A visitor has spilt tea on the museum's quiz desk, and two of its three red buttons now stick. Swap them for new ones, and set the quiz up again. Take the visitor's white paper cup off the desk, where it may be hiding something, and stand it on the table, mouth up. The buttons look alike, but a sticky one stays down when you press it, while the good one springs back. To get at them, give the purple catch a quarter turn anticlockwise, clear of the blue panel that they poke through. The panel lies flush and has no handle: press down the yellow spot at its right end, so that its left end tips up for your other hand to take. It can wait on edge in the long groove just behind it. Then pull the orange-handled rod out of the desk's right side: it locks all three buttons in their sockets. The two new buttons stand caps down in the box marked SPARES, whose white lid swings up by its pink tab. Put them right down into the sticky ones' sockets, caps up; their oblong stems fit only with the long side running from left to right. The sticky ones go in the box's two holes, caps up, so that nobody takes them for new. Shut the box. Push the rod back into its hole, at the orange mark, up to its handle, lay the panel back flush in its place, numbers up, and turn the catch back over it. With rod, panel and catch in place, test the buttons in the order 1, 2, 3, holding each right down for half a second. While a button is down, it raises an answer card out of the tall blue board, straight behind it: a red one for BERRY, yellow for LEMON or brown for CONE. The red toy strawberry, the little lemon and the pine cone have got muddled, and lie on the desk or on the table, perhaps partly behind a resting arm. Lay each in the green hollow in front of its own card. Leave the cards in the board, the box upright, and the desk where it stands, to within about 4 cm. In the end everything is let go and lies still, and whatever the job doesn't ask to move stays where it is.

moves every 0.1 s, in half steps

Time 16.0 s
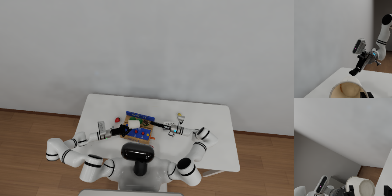C559 R517774366403498526510590543061e596727327 L483779356594519528529501404005e386722303

R507488527495506478500 L454530523498500528495
R507488527495506478500 L454528523498500528495
R507494527493506473500 L447534524495500531495
R508488526495506478500 L453528525497500525495
R507486527495506478500 L453528525498500528495
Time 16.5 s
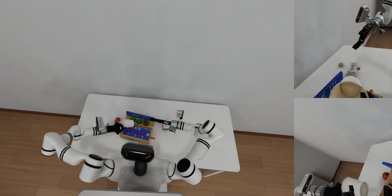C559 R519773372407520530531588536061e597707330 L471787361587542527528503404005e386710307

R507492527492508474500 L446534526497500531495e503464508
R505486527497506479500 L455524526499500526495e503476503
R504488524495504478500 L452528524498500528495
R506492529490506474500 L445536525497500531495
R502486525497504479500 L454524529499500526495
